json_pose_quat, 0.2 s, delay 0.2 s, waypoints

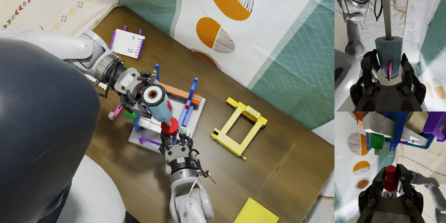R 354 -58 171, 69 69 -23, -73 66 -19, 26. L 342 -23 347, -8 -100 4, 99 -8 9, 59. Camera 113 -203 1105, 28 19 -94, 55 -83 0
{"right": {"position": [0.354, -0.058, 0.171], "rotation": [0.594, -0.373, 0.690, 0.180], "gripper": 0.026}, "left": {"position": [0.342, -0.023, 0.347], "rotation": [0.511, 0.529, 0.447, -0.508], "gripper": 0.059}}

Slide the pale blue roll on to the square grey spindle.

{"right": {"position": [0.351, -0.046, 0.197], "rotation": [0.615, -0.370, 0.668, 0.197], "gripper": 0.000}, "left": {"position": [0.340, -0.025, 0.325], "rotation": [0.501, 0.538, 0.456, -0.502], "gripper": 0.019}}
